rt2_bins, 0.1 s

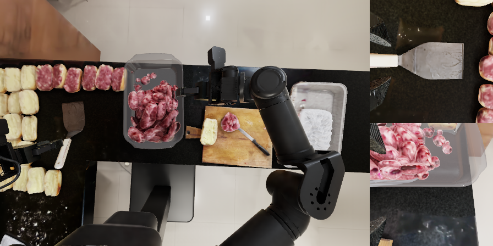R 484 -188 144, 8 43 -90, 5 -90 -43, 95. L 272 359 134, 23 4 -97, 17 -99 0, 51. Camera 336 -182 803, 5 1 -100, 4 -100 0

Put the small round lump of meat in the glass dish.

0 128 128 128 128 128 128 0 128 128 128 128 128 128 114
